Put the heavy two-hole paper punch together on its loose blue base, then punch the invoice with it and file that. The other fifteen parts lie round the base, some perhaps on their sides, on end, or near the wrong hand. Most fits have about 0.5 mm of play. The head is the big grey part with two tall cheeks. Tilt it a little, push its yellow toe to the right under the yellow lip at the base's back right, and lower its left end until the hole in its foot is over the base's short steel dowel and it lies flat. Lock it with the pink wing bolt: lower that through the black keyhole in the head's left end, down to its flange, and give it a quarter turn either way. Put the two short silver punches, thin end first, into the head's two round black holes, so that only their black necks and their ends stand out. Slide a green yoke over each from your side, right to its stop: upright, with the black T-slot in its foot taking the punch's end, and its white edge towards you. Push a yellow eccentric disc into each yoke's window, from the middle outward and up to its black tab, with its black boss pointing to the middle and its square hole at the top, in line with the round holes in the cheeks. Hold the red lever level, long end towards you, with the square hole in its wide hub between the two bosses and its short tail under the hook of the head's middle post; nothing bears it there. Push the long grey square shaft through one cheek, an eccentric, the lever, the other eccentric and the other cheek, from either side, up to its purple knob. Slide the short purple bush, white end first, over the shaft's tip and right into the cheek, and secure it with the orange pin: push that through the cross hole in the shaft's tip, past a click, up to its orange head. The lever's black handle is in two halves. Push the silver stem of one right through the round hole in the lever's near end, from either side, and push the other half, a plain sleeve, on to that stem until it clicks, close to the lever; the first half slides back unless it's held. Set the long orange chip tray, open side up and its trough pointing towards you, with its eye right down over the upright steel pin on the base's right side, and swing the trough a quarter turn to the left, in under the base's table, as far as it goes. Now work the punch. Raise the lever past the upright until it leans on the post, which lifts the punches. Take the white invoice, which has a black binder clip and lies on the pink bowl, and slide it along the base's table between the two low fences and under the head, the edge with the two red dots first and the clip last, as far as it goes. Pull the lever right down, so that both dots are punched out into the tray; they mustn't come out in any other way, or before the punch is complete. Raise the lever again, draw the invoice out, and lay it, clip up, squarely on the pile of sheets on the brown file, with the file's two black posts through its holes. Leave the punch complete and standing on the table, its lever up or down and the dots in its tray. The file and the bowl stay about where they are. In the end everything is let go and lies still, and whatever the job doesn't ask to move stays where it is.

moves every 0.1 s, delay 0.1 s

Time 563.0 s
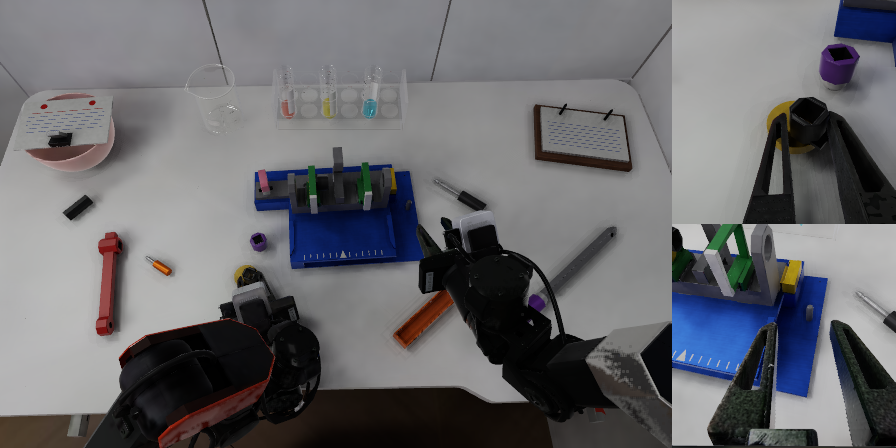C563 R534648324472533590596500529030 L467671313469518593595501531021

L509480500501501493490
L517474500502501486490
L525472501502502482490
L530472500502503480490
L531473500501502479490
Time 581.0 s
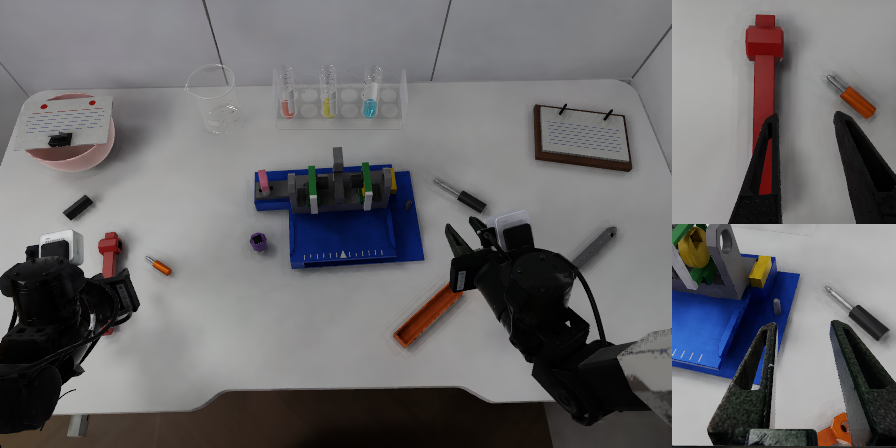C563 R544648324473533590596500529030 L418663311492565576598493517030

L489508501499501503500
L491507501499501502500
L491507501500500502500
L491507501500500503500
L492507501499501502500
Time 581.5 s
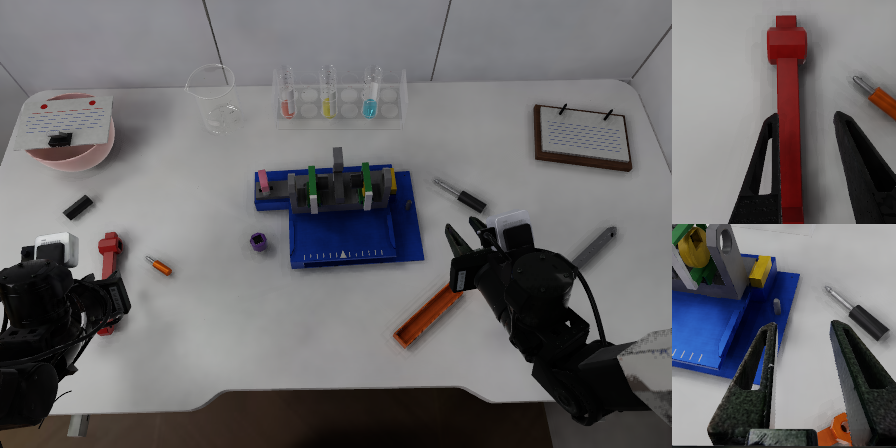C563 R544648324473533590596500529030 L414665311490564576599498514030

L494505500
L496503500
L498501500
hold
hold
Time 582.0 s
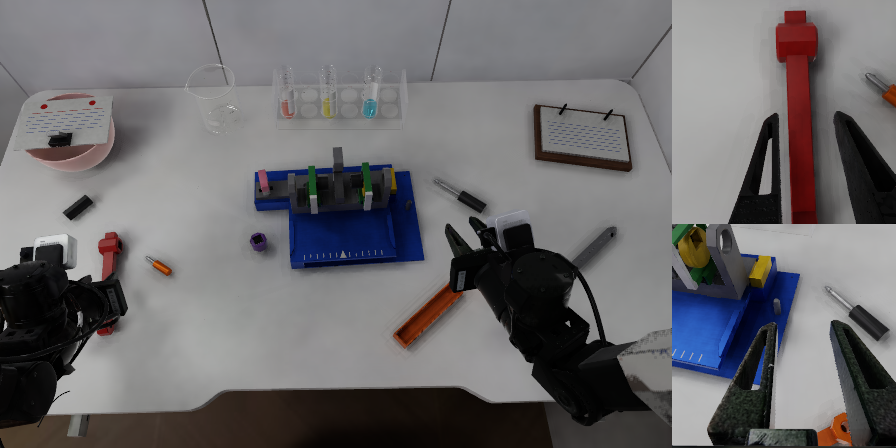C563 R544648324473533590596500529030 L413667311490565576599499514030

L499503503
L499507505
L498512506
L498515506
L498515506
L498513504
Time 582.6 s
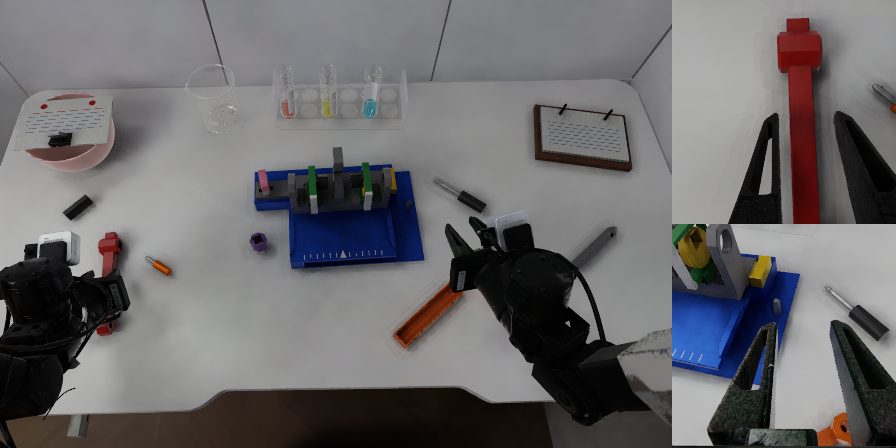C563 R544648324473533590596500529030 L412670314490564577599499514030

L498511503
L499510503
L499509503
L499508502
L499507502
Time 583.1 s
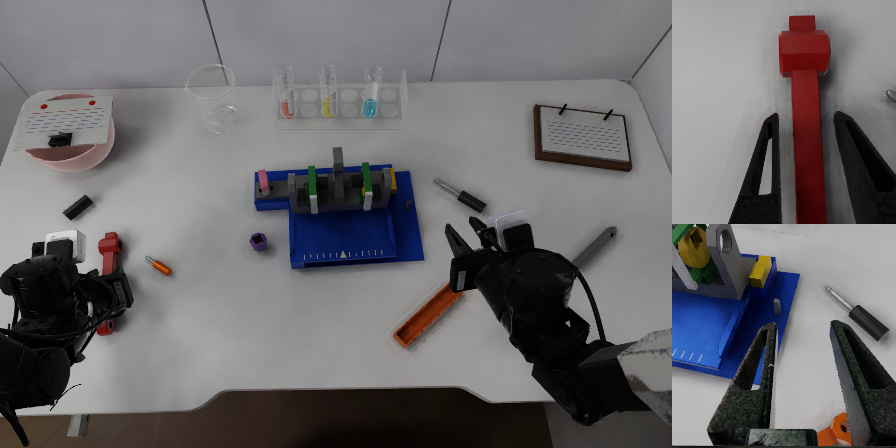C563 R544648324473533590596500529030 L412673316490564576599499514030

L500506502
L500504501499500500478
L500503500499500500478
L500501500500500500488
L500501500500500500493
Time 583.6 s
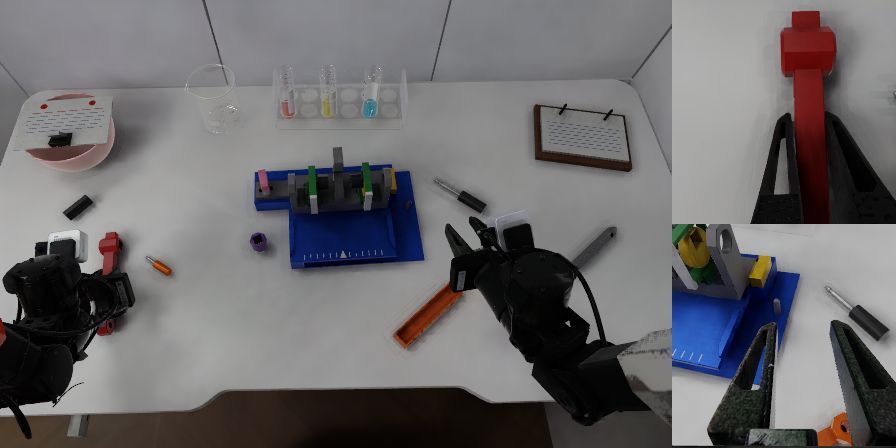C563 R544648324473533590596500529030 L412674317490565576599499514016

L500501500500500500493
L500501500500500500492
hold
hold
hold
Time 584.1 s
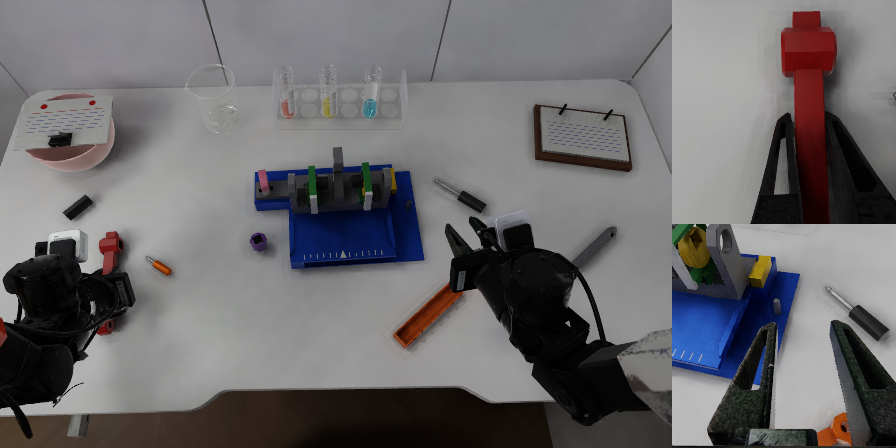C563 R544648324473533590596500529030 L412674317490564576599499514016

hold
R502500497499503501511 L501494500
R504500495498507501511 L501487501
R507501490497511502507 L512480501503502500490
R508502487496514502500 L522472503506504500490
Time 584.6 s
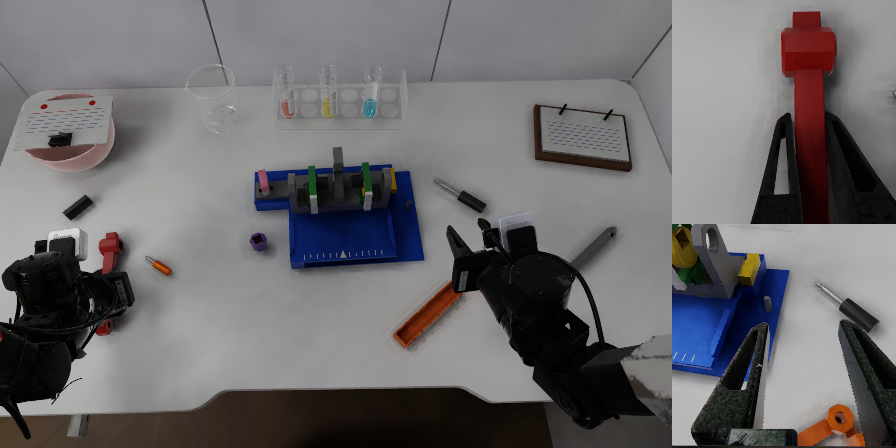C563 R547649323482536592598501519040 L412673316490567574599499514016

R507502487496513502500 L534472505509506500490
R505501489496511502500 L540475505510508500490
R504500491497509502500 L540481503508509499490
R504500491497510502500 L540484502507509499490
R505501491497511502500 L541483503508508499490
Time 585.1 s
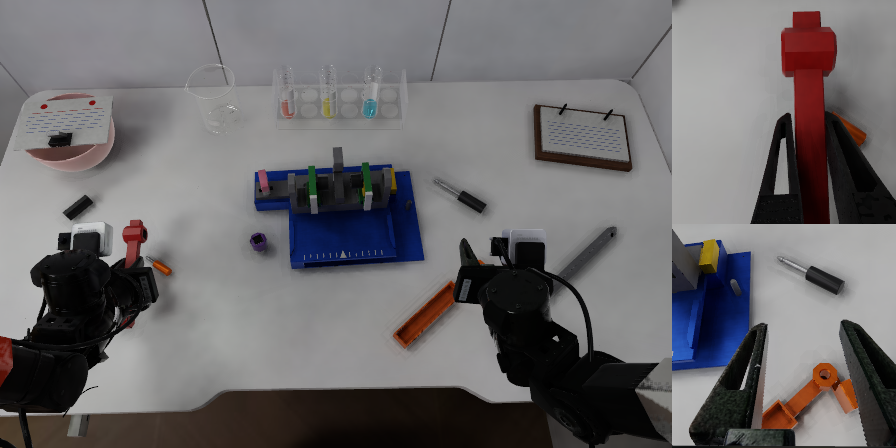C563 R552651317501542591600504496041 L426665318496558581600499505016

R504500492497509501500 L540484503508508499490
R505501492497509502500 L542485503507509499490
R506502491497511502500 L543485502507508499490
R505503492497510501500 L541485502507508499490
R504504492496510501500 L541486502507509499490
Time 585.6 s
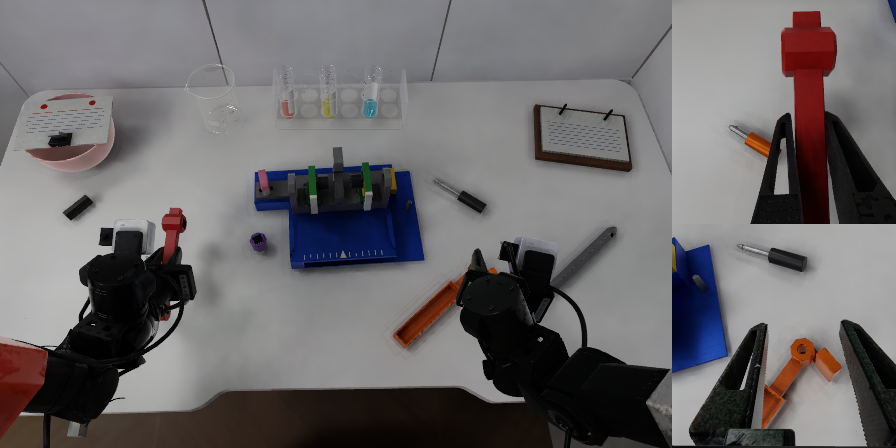C563 R556653313517548586597506477041 L443659320505550587600499495016

R506505491496511502500 L542486502507508499490
R505505492497510501500 L540487502506508499490
R505506492496510500500 L541487501506508499490
R506508491496511501500 L541486501507508499490
R505506492496509501500 L539487501506508499490
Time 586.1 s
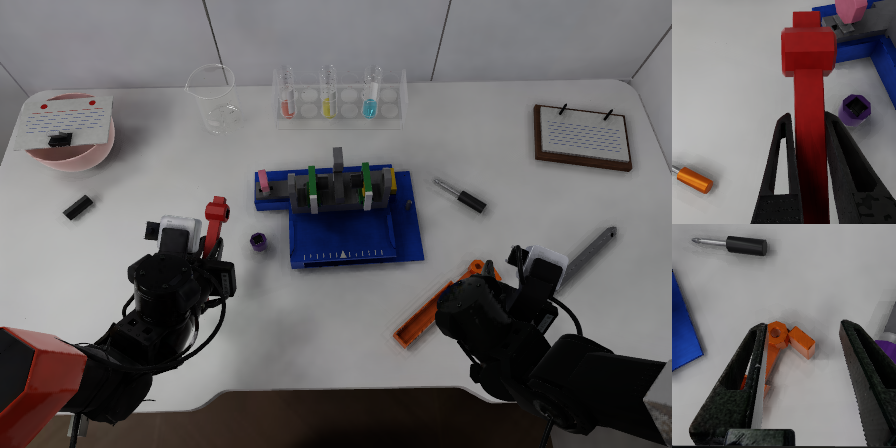C563 R561655309532554578590507458041 L459654322514541590599500484016

R506509490495511500500 L534489500505507499490
R508511489495515501500 L530490500505506499490
R509513488494515501500 L520493499503504499490
R509512489494514501500 L510496499
R506509493496509500500 L504496500
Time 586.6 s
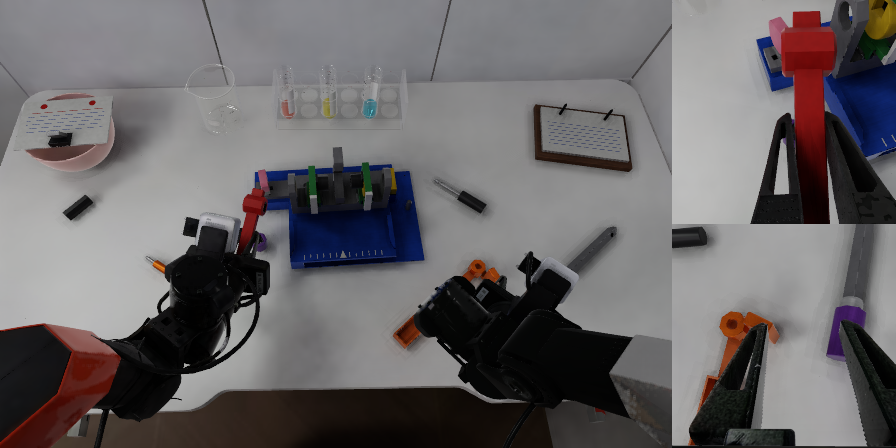C563 R566660303548561563577505437041 L470652322521537591597501477016

R504508495497508500500 L502496500
R505507494497508501500 L502495500
R505507494497507500500 L502496500
R505506495498507500500 L502496500
R503505497498505500500 L501497500
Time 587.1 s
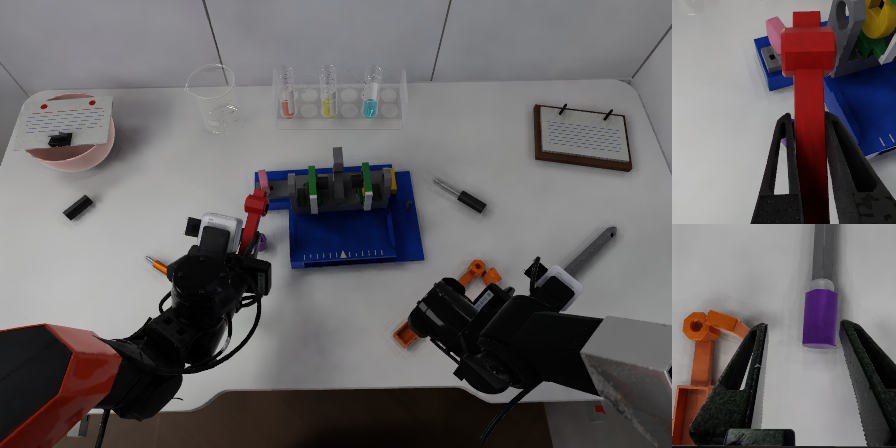C563 R569663300555564554569502427041 L470651322521537591597501477016

R503505497498505500500
R503505497498506501500
R503506497498505500500
R502503499499503500500
R501502499
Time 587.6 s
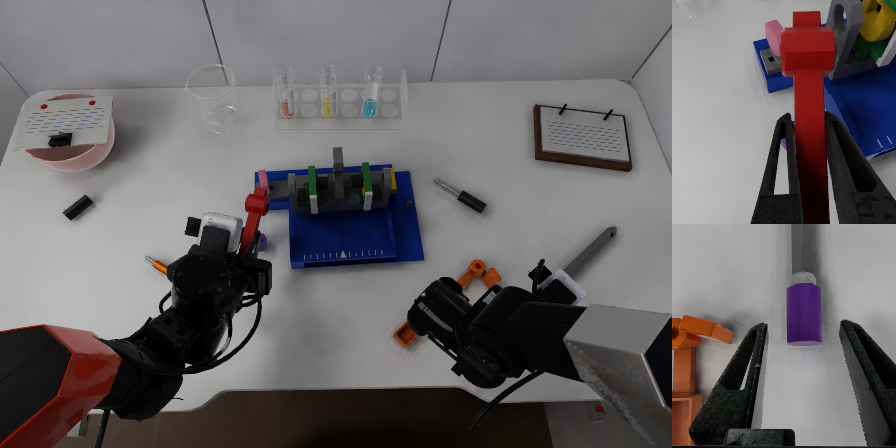C563 R570665298558566548564500423041 L470651322521536591597501477016

hold
hold
R501504501
R503507503
R507512504
R508513503
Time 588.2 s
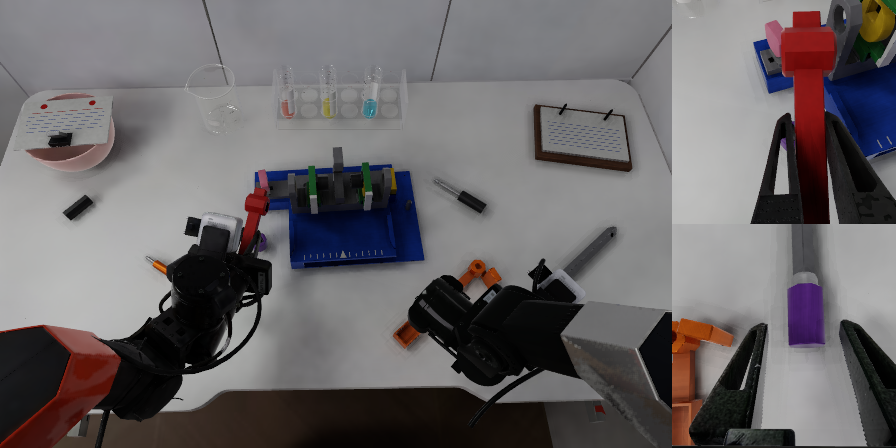C563 R571667299557566548563502422041 L470651322521536591597501477016

R508513502
R505508501
R504507501
R503507502500501499500
R504508502
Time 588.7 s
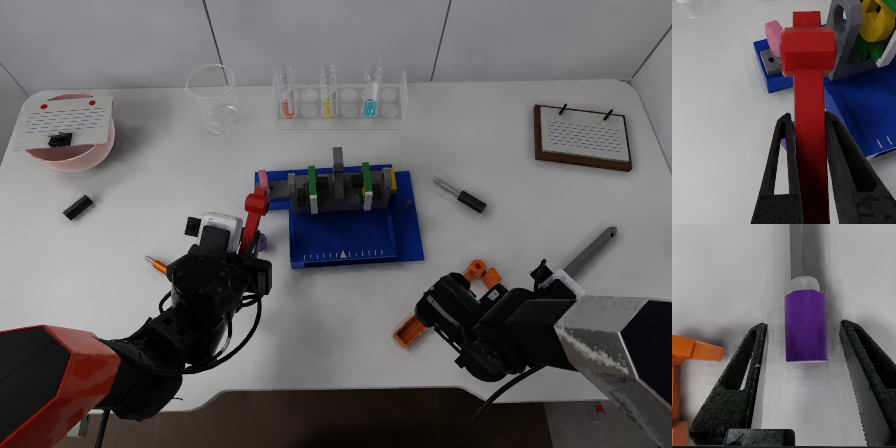C563 R573671301558566548563501422041 L470651322521536591597501477016

R504508501
R504507501
R503506501
R502504500499500499473
R502502500499500499473
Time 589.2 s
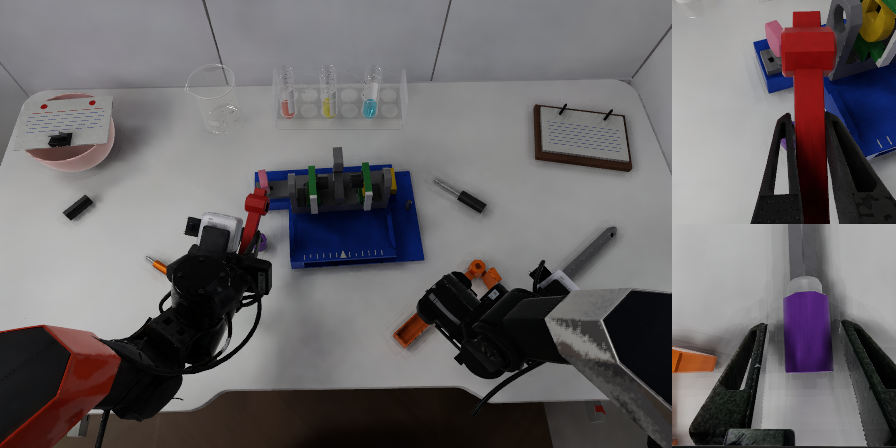C563 R574674302558566547562501421030 L470651322521536591597501477016

R501501500499500500484
R501501500500500500490
R501501500500500499490
R501501499500500499490
hold
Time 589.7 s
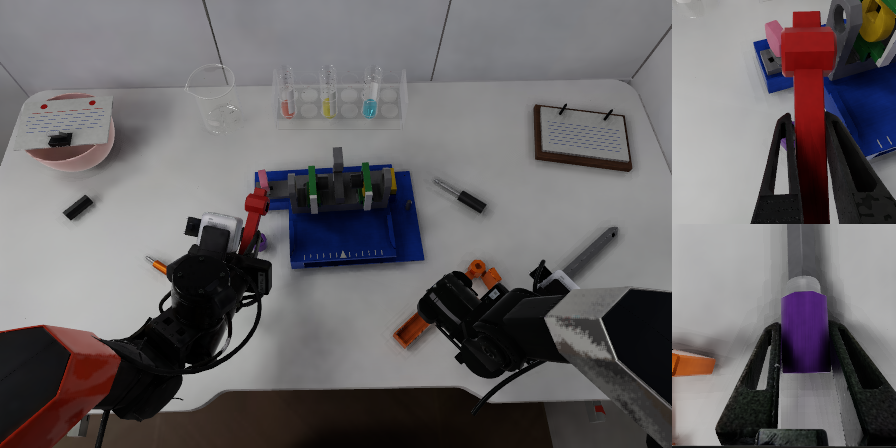C563 R574674302559566547562501421025 L470651322521536591597501477016

hold
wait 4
R500493500 L504491500499499500490
R500486501 L508482499498498500490
R502481503502496499490 L518471498497496499490
R505478506504492499490 L526467497496495499490
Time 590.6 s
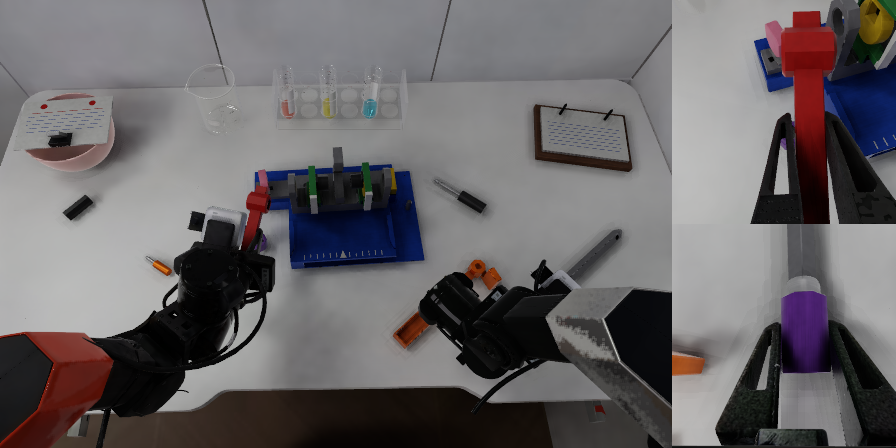C563 R575672301559566547564498423025 L472647322516541590598501482016

R508481504504493499490 L528469497497497498490
R511483504504492497490 L533481496495496499490
R513484505504489496490 L537492496491493500490
R513486504505491497490 L538498496492495501490
R514486503505491497490 L539509496491495503490
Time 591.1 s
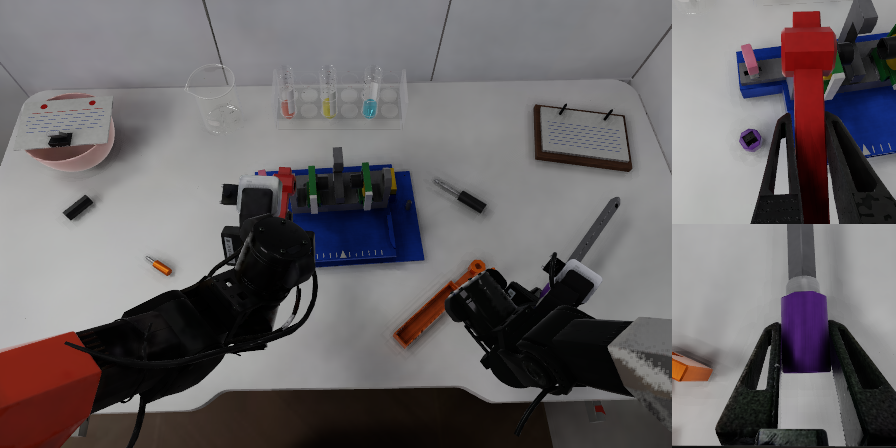C563 R579665303553560559576496436025 L486636322507549587600497494016

R513486504504488496490 L539517496490494503490
R512487503504491497490 L536519497491495503490
R513486504505491497490 L531530498492496503490
R513486505505488496490 L527538499493496503490
R513486503505491498490 L521537499494497504490
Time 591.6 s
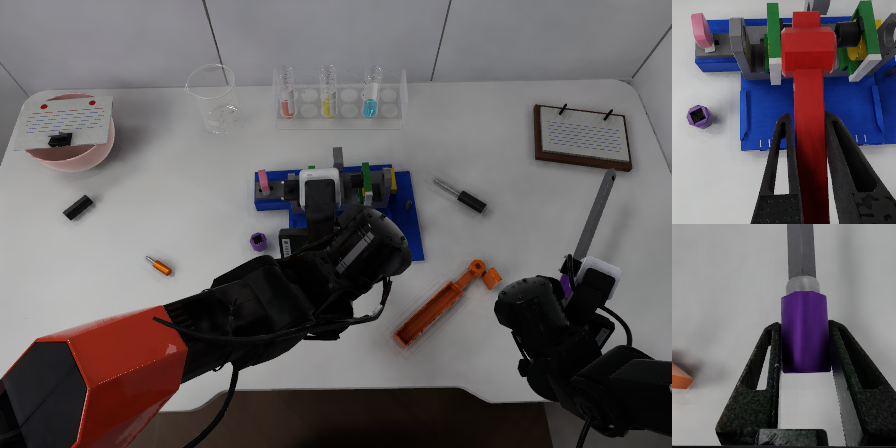C563 R584661306543554572588490454025 L499643321499559580600496505016

R514486503505490497490 L513532505496499504490
R515484506505486494490 L508527511497499503490
R517482507506486494490 L503518513
R517482507506486494490 L500513513
R516483508506486494490 L497508509
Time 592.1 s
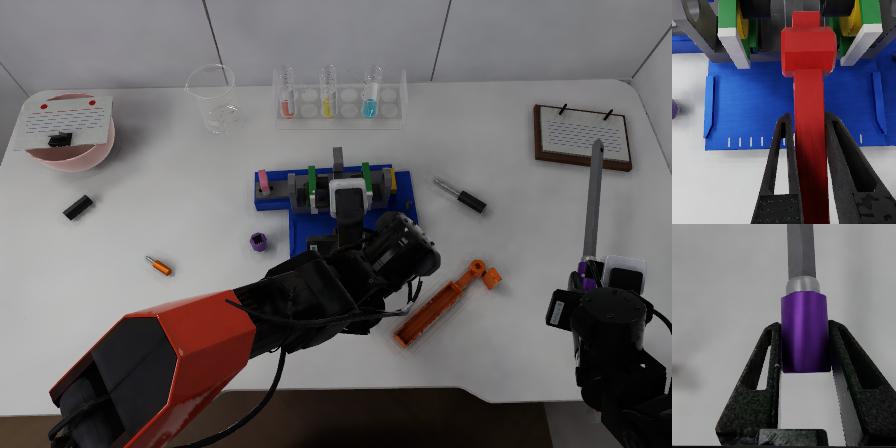C563 R590656309527547584596482480025 L504652324496563578600499506016

R517484507506487494490 L498505505
R516485508506486494490 L498503503
R515486509505486493490 L499502502
R514487511505487493490 L499502502
R512487512505486493490 L499502502
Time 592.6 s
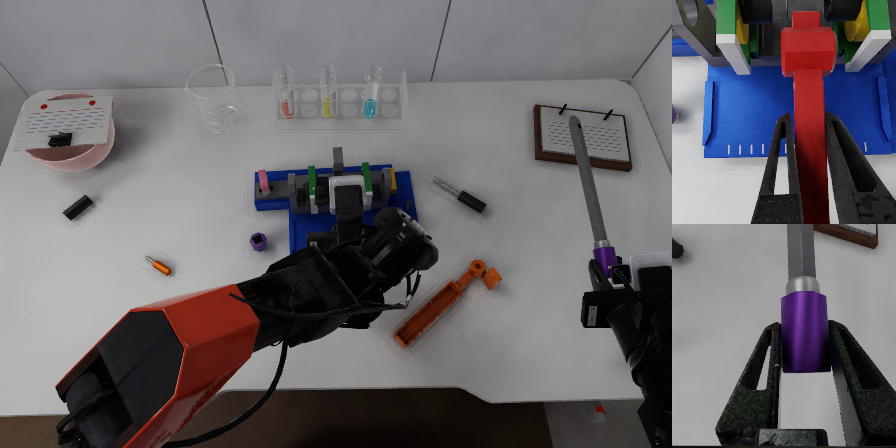C563 R594651312505540591596472507025 L503653325495563578600499507016

R511487514506486493490 L499501502
R510488515505486493490
R508490515505485492490
R507489516505485492490
R505491516505485493490
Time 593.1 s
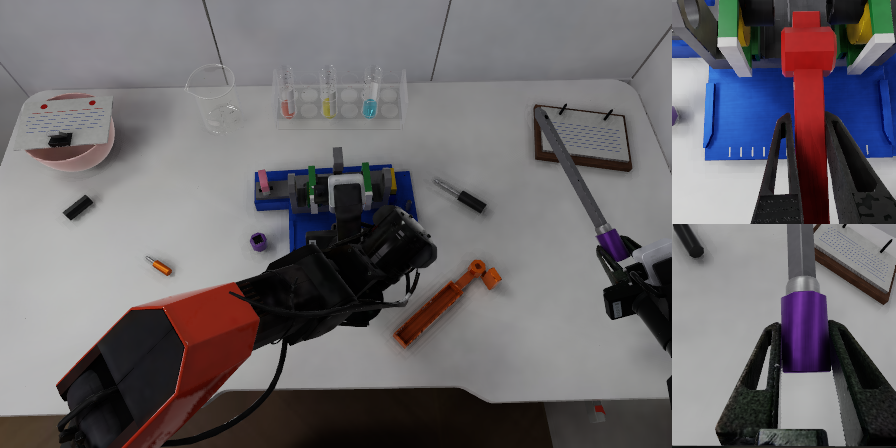C563 R595648318482536592586460533025 L503653326495563578600500507016

R503492517505485493490
R501494518505485492490
R500494519505484492490
R497495519504483492490
R496495520504484492490
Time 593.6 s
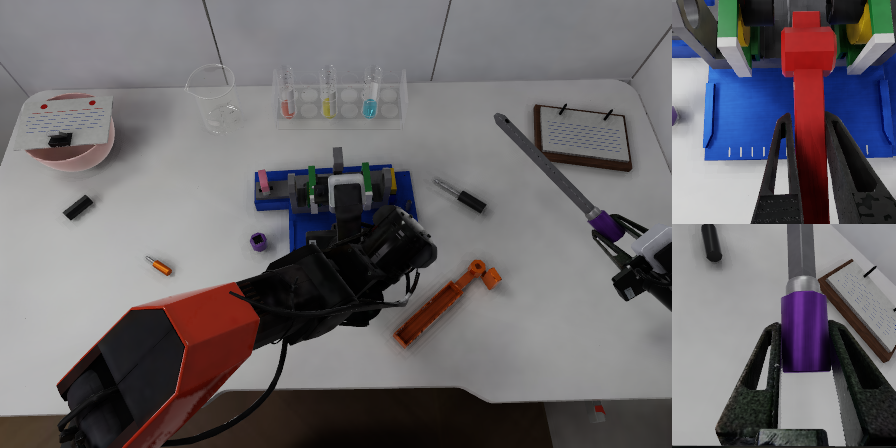C563 R593648325459534585567448553025 L503653326495563578600500507016

R494495520505483493490
R493496521505483493490
R492499522504483493490
R490498522504483492490
R489498522504483492490
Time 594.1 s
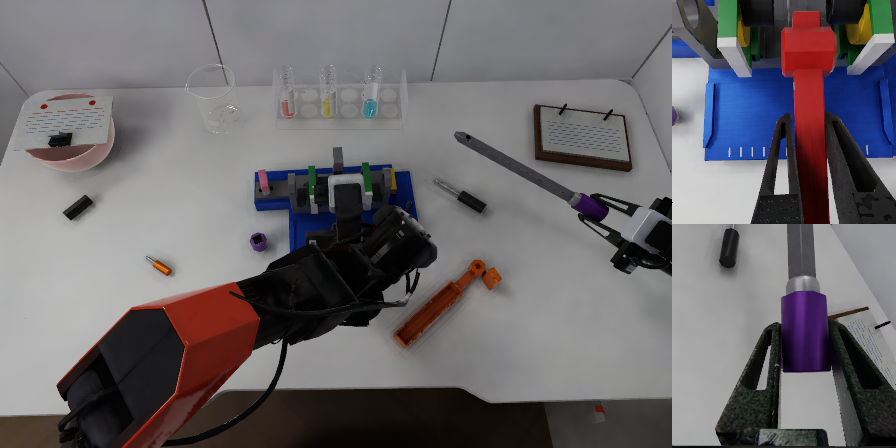C563 R589649333440536572542438567025 L503653326495563578600500507016

R488498522505482493490
R487499523505482493490
R487501524504483493490
R486500523503483494490
R487499521503485494490
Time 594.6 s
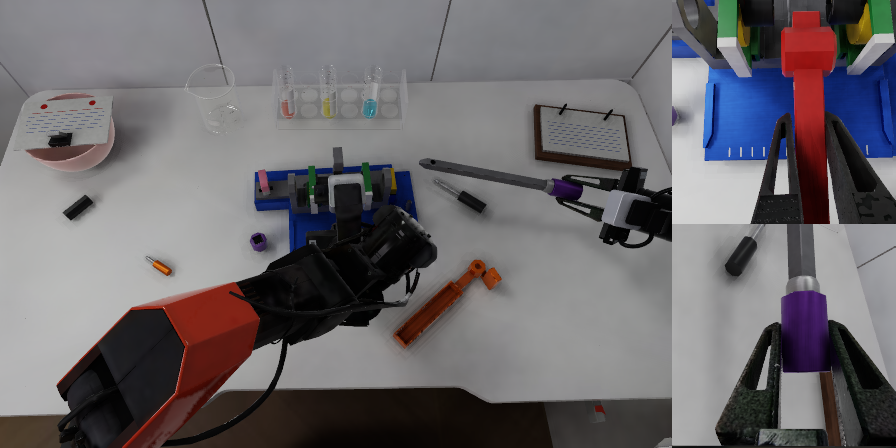C563 R583652342426541553513431571025 L503653326495563578600500507016

R490498517503489496490
R491497513503492497490
R492496510503494497490
R492496508503494497490
R493496507503495497490
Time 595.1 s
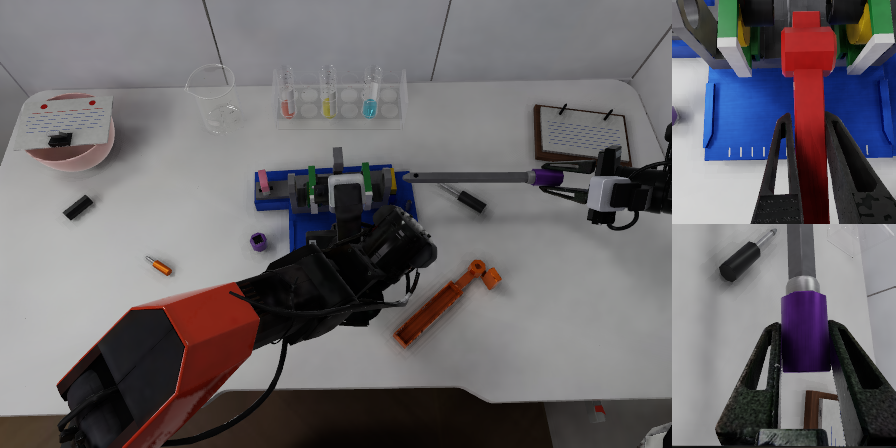C563 R579653347422544543499429571025 L503653326495563578600500507016

R494496507502496498490
R493496504502498499490
R492495503
R493495501
R496493501
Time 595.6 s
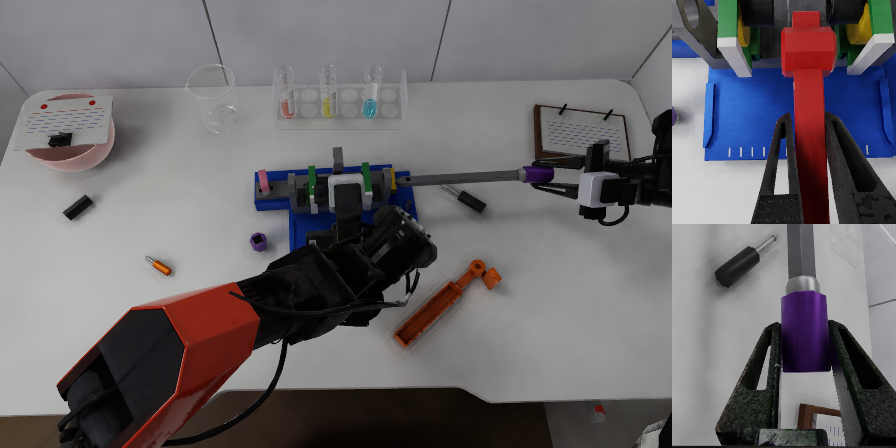C563 R576654348421545541496429570025 L503653326495563578600500507016

R498493501
R499493501
R499493501
R499493501
R499495500
R499497500
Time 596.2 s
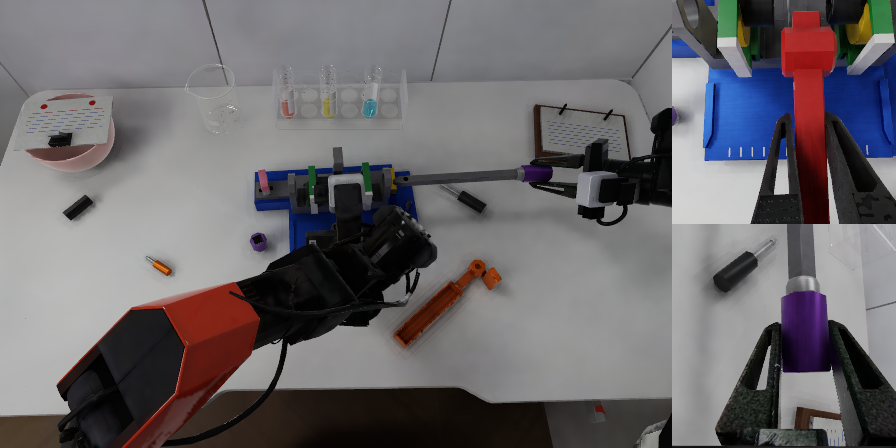C563 R575652348421545541495428569025 L503653326495563578600500507016

hold
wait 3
L499501501
L498503502500499501490
L498503504
L499503505
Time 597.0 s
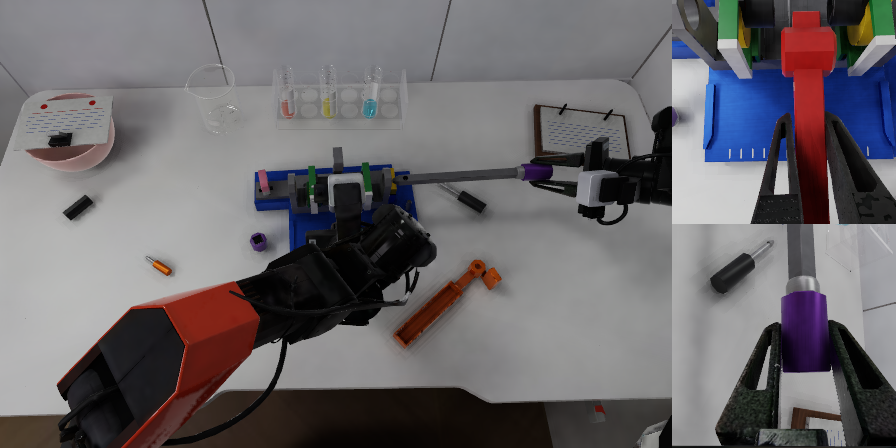C563 R575652348421545542495428569025 L503654326495563578600500507016

L499501507
L499500508
L499501508
L499501508
L499501508
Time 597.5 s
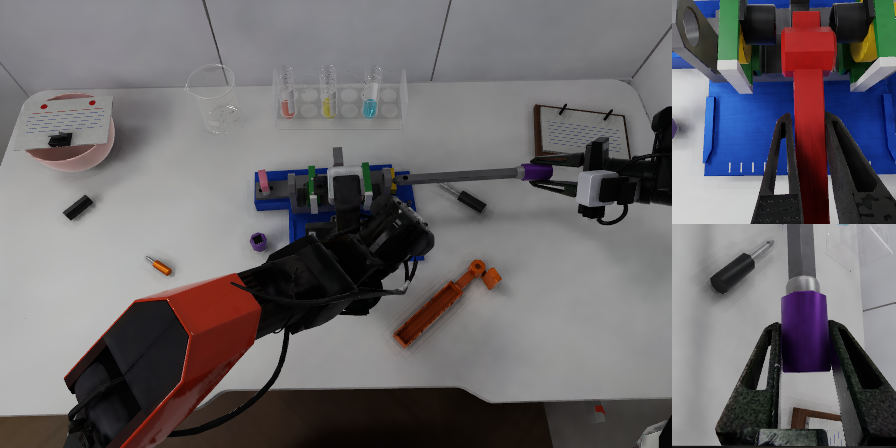C563 R575652348421545542495428569025 L503653330494562578600500507016

L499501508
L499501508
L499500507
L499499505
L499499504
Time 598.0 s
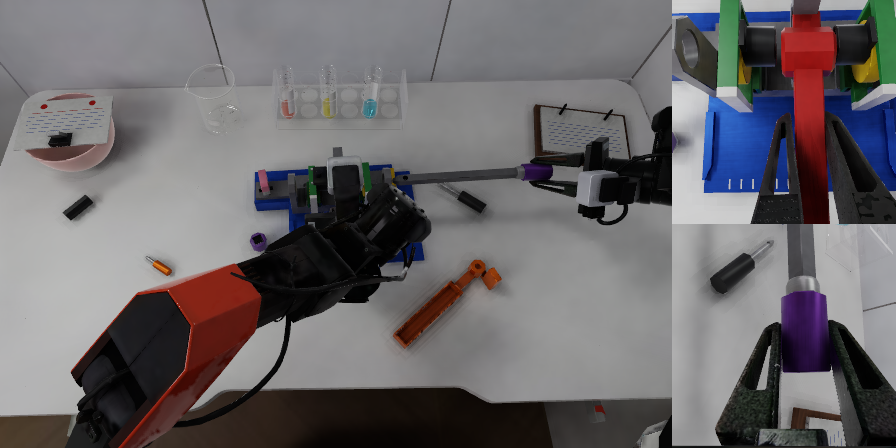C563 R575652348421545542495428569025 L502653333494563578600500508016

hold
hold
hold
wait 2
R500499500 L502500499
R499497500500499499490 L503500499
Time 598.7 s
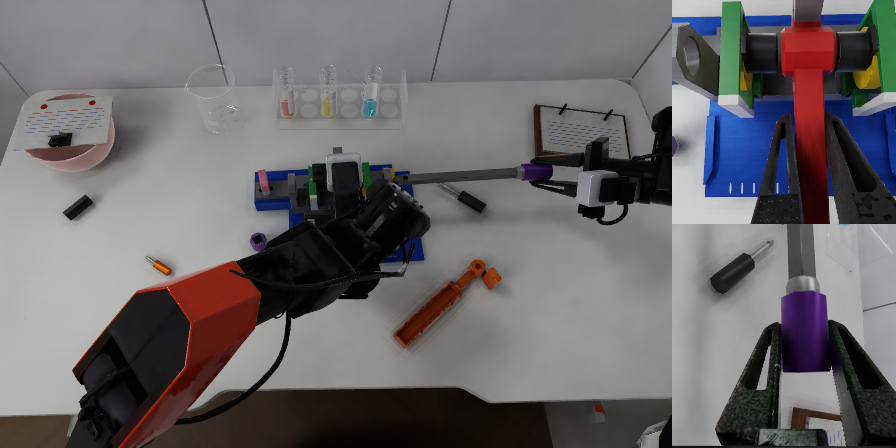C563 R575652348421545542495428569025 L502653333494563578600500508016

R498495500499499498490 L504500498501500501490
R498493501499499498490 L505500498
R497494501 L504501498
R496496501500500499490 L504501497
R494499500 L502501497
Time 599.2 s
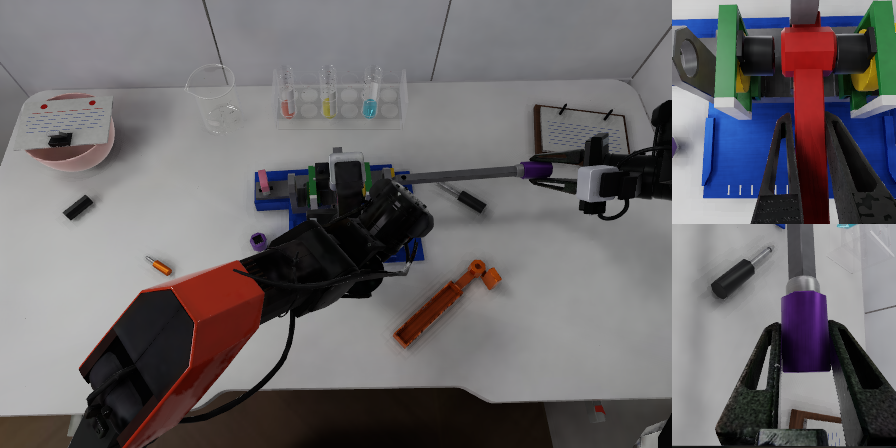C563 R574650348421547540494430571025 L503653334493562578600501508016

R492499500 L502500497
R492501499 L502500498
R492501499 L502500498
R493500499 L502500498
R492500499
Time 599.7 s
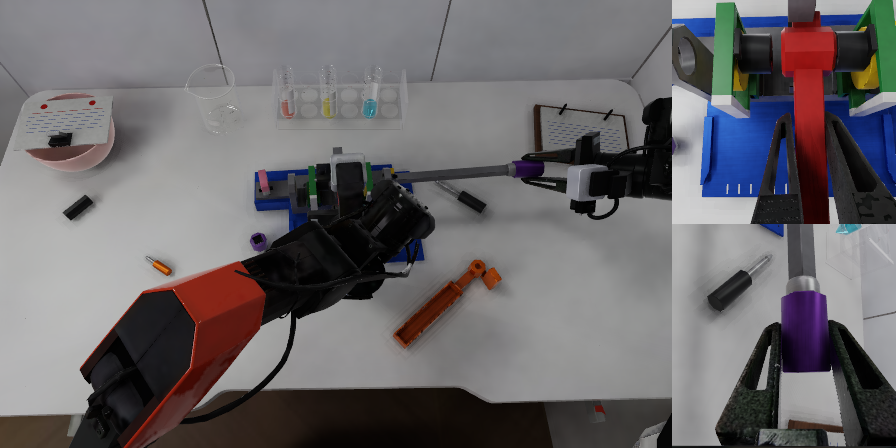C563 R571650348422547540493429570025 L503653333493562578600501508016

R492500499
R492500499
R492500499
R492500499
R492500499
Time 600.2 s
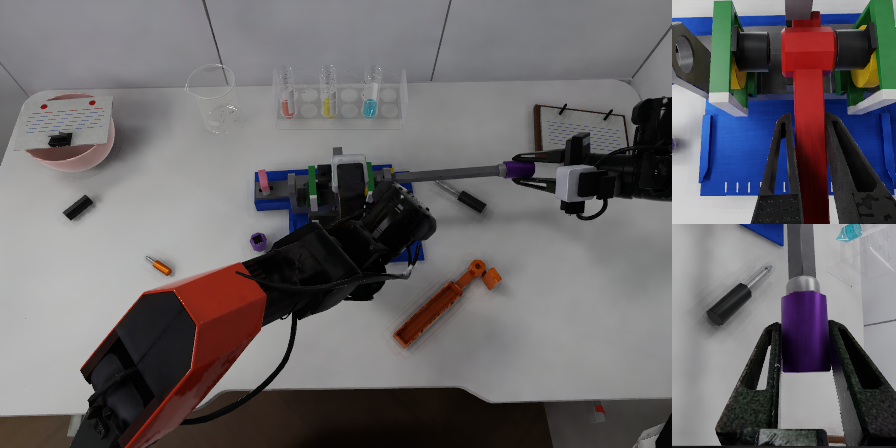C563 R567650348422547540493429570025 L503653333493562578600501508016

R492500499
R492499500
R492499499
R492499499
R491499499
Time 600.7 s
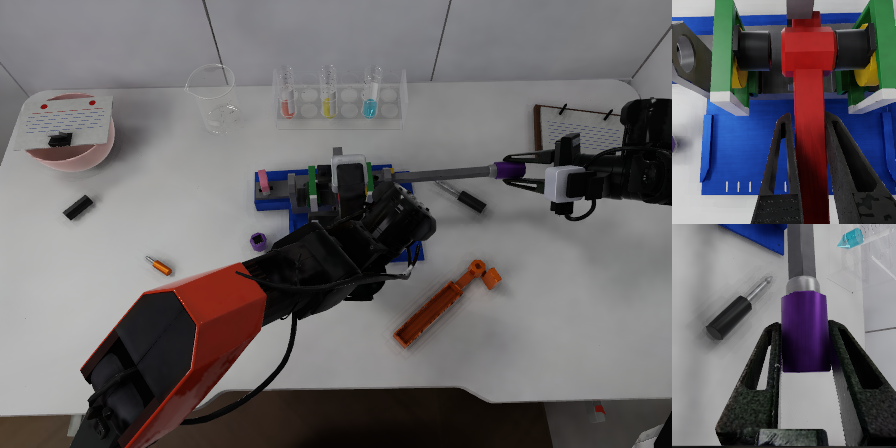C563 R564650348422548540493429571025 L503653333493562578600501508016

R491499499
R491499499
R492499500
R492500500
R493502499500499501490
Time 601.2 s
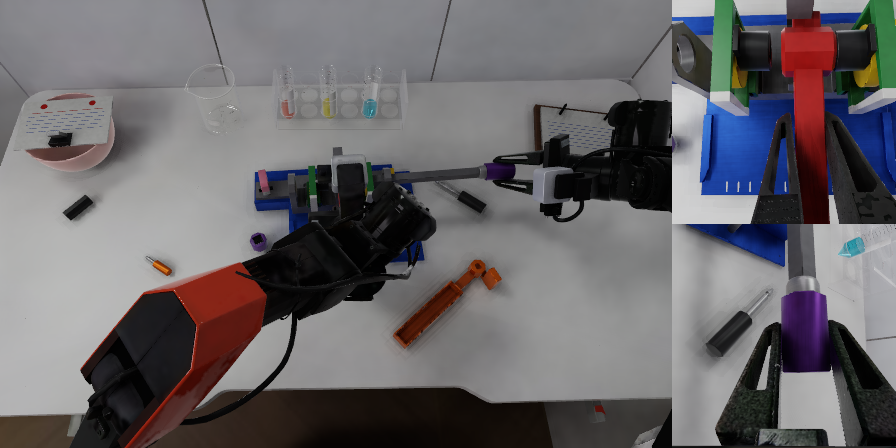C563 R560650348422548540493429571025 L503653333493562578600501508016

R493503499500499502490
R495503499
R495503499499499502490
R494503499
R492503500 L499500500
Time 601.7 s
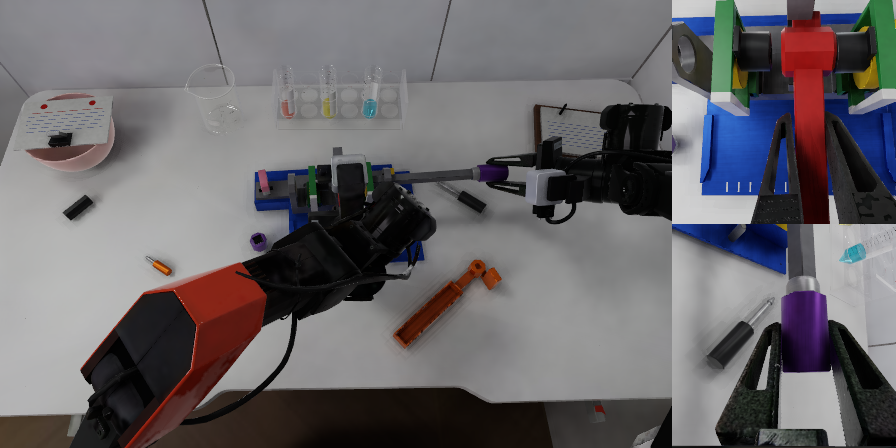C563 R558651347421546540495430571025 L503653333493562578600502508016

R490501500500499502490 L498500500
R489501499 L498499500
R491501499 L497500500500501500490
R491500499 L496500500
R491499499 L496501500
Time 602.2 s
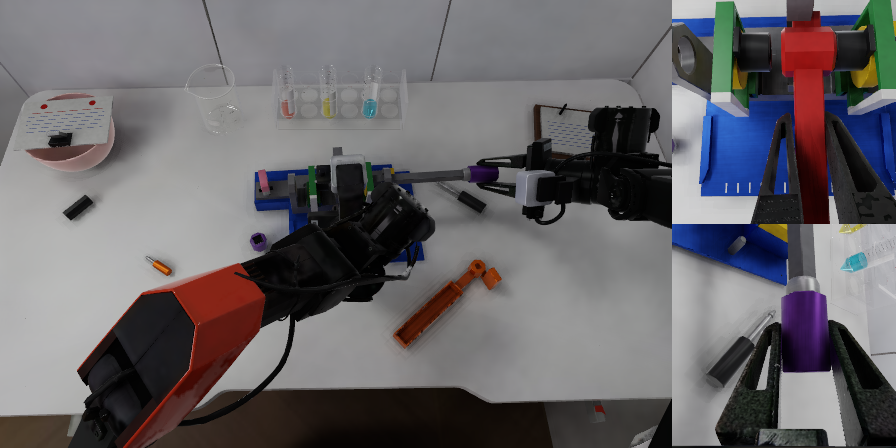C563 R554652347420545539495430571025 L503653333494561579600501507016

R491499499 L497500500
R492499499 L498500501
R492499500 L498501501
R492499500
R491499499
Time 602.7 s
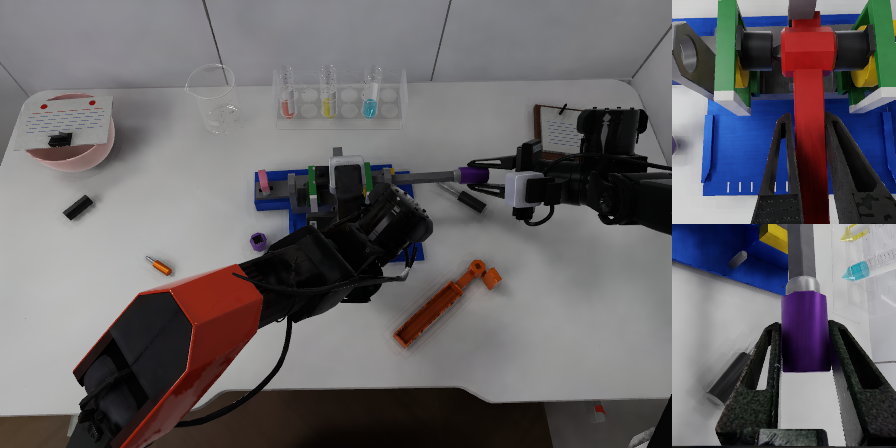C563 R551652347420545539495430571025 L503653333494561579600501507016

R491499499
R491498499
R490498499
R489498499
R488499499
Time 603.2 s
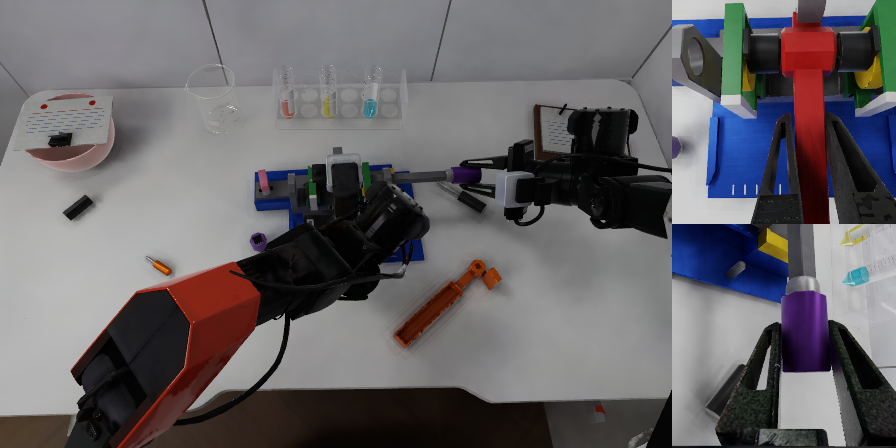C563 R548652347420545540496430571025 L501653333493562578600501508016

R487499498 L503499499
R486499497 L503500498
R484498497 L504501498
R482498497 L505500499
R480498496501497501490 L505500499
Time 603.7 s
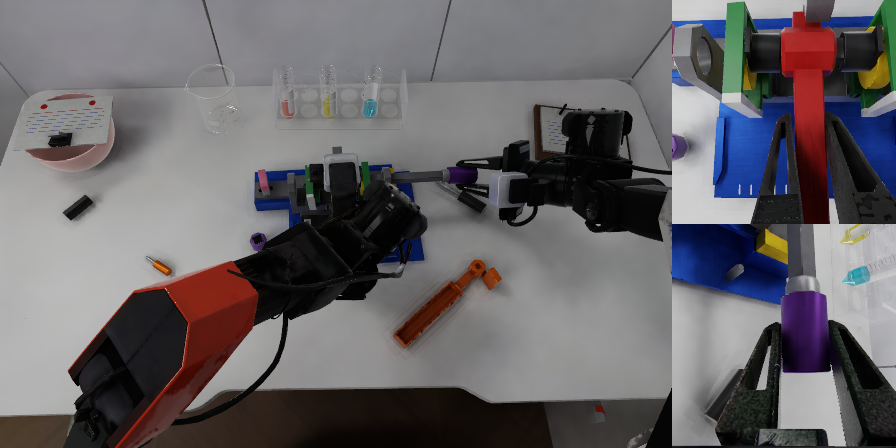C563 R547652347422546542497430571025 L500653333492562578600502508016

R478498496501497501490 L505501499
R478498496500496501490 L505501499
R488498498
R490498499
R489498499
